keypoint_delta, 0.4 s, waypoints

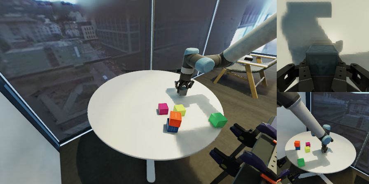R 312 457 653, 0 100 -1, 100 0 6, 43. Camera 505, -2 57 82, 100 4 0

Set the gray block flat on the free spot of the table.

R604477392542500495460500505
